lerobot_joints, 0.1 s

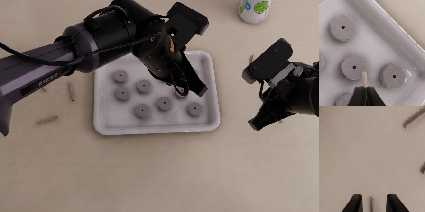R joints 15 97 -41 6 15 -37, 329 -216 78, 43 13 -89, 65 -73 21, 16. L joints -45 118 -91 -6 46 3, 348 -38 105, 20 -33 -92, -68 -73 11, 2. Camera 6 -1 696, 42 -1 -91, 4 -100 3
{"right_j1.pos": 14.8, "right_j2.pos": 96.7, "right_j3.pos": -40.8, "right_j4.pos": 5.6, "right_j5.pos": 15.5, "right_j6.pos": -36.6, "right_grip.pos": 16, "left_j1.pos": -45.0, "left_j2.pos": 117.8, "left_j3.pos": -91.0, "left_j4.pos": -6.1, "left_j5.pos": 46.2, "left_j6.pos": 2.9, "left_grip.pos": 2}

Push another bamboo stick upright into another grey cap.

{"right_j1.pos": 9.6, "right_j2.pos": 99.7, "right_j3.pos": -46.0, "right_j4.pos": 6.6, "right_j5.pos": 28.2, "right_j6.pos": -42.8, "right_grip.pos": 17, "left_j1.pos": -47.8, "left_j2.pos": 121.2, "left_j3.pos": -93.2, "left_j4.pos": 3.4, "left_j5.pos": 39.0, "left_j6.pos": -4.3, "left_grip.pos": 0}
